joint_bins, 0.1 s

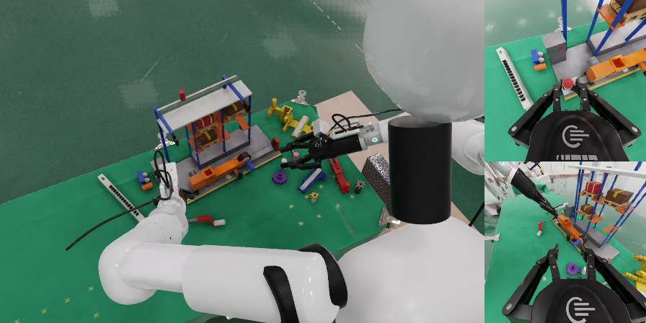R joints 63 -57 -37 30 -56 -68 -24, 490 -73 151, 40 81 -44, 90 -43 4, 52. L joints -77 49 98 -68 -14 -17 17, 573 260 56, 64 -16 -75, -25 -97 -1, 33. Camera -133 351 1196, 52 -24 -82, -42 -91 0

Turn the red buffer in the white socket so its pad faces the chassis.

128 128 128 128 128 128 128 135 121 129 146 144 124 154 129 73
